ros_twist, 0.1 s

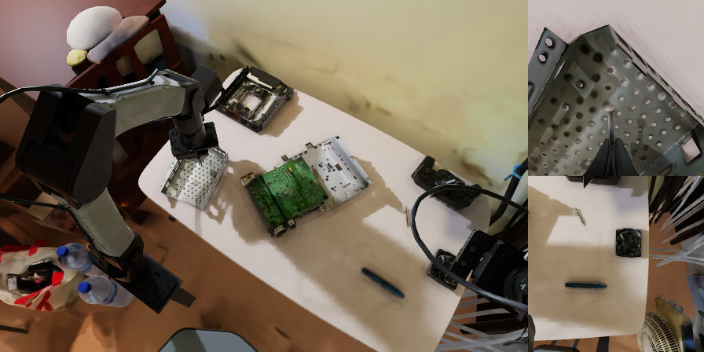R 275 -290 308, 45 0 -89, 2 -100 1, 98. L 288 278 39, -2 -1 -100, 73 -68 -1, 3. Camera 34 -71 789, 36 23 -90, 54 -84 0

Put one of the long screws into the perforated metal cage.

right_twist: {linear: {x: 0.000, y: 0.000, z: 0.000}, angular: {x: 0.00, y: 0.00, z: 0.00}}
right_gripper: {position: 0.098}
left_twist: {linear: {x: -0.003, y: 0.000, z: -0.029}, angular: {x: 0.00, y: 0.00, z: 0.00}}
left_gripper: {position: 0.000}
